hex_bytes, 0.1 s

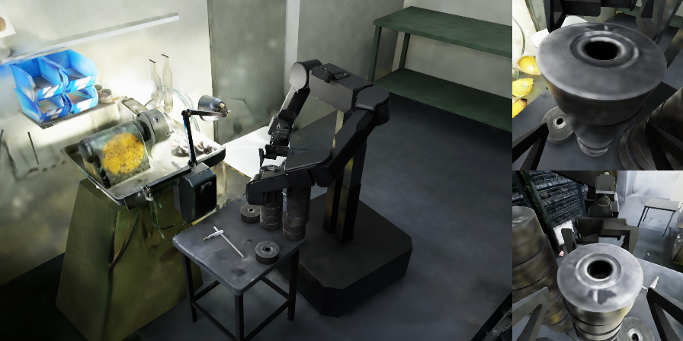R 71 1047 1561, -23 31 -92, -97 1 24, 100. L 46 1104 1473, 24 44 86, 97 -6 -24, 99. Camera 1332, 0 56 83, 100 0 0

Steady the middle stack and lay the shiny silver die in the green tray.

82380686280080080000784A7E883681683D81001E
